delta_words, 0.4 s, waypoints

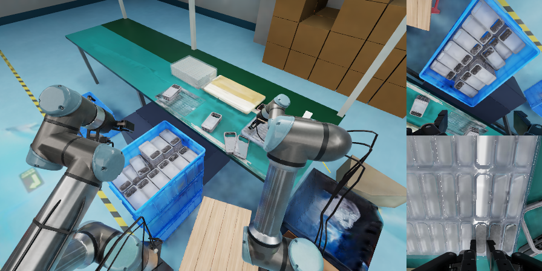R 296 901 850, -31 91 28, -67 0 -74, 18. L -328 544 499, 2 87 49, -100 0 4, 88. Camera 960, -1 76 65, 100 1 0

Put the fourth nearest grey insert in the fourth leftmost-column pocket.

R right 117 up 16 near 91 tipaway 1 open 1
